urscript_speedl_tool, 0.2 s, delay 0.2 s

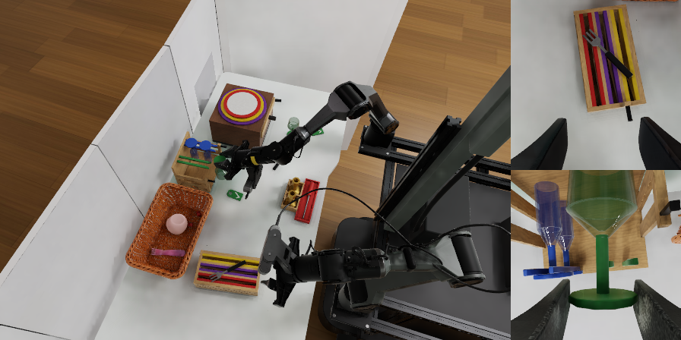R -117 966 624, -84 48 26, -34 -11 -93, 42. L 36 866 223, -52 84 15, 28 0 96, 50. Camera 1107, 0 85 52, 100 0 0

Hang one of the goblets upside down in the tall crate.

speedl(in_tool([-0.012, 0.021, 0.015, -0.08, -0.02, -0.19]), a=5) # right
rq_move(255) # right
speedl(in_tool([0.000, 0.000, 0.000, 0.00, 0.00, 0.00]), a=5) # left
rq_move(126) # left
